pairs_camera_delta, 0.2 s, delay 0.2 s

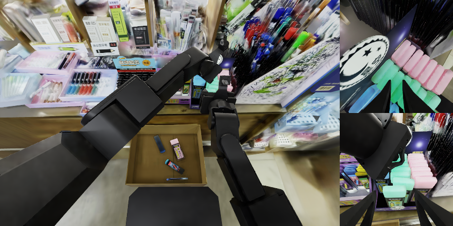R 157 -77 549, 6 -62 78, 100 6 -3, 58. L 171 -157 609, 52 4 86, 61 68 -40, 17. Base. Camera 882, 0 -50 -86

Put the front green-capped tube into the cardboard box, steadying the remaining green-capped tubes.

R: position x=-1 y=+2 z=+3 rotation rx=-0.3 ry=-0.1 rz=-0.1 grip=-1 | L: position x=-2 y=+2 z=+6 rotation rx=-0.8 ry=-1.0 rz=-0.2 grip=-1
